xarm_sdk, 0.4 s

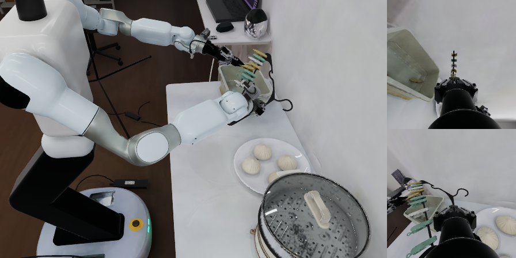R 759 83 188, 64 59 -49, 47 -81 -35, 6. L 697 277 267, 82 -52 -24, 3 -38 92, 12. Camera 357 -862 974, 8 72 -69, 99 -11 0
right.set_servo_cartesian([759.4, 82.5, 187.7, -144.8, -52.9, 0.8])
right.set_gripper_position(54)
left.set_servo_cartesian([696.8, 277.1, 266.9, 104.8, -17.1, 53.3])
left.set_gripper_position(116)

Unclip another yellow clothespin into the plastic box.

right.set_servo_cartesian([759.4, 82.3, 187.6, -144.8, -52.9, 0.8])
right.set_gripper_position(0)
left.set_servo_cartesian([680.8, 310.6, 228.2, 104.6, -17.1, 53.3])
left.set_gripper_position(237)
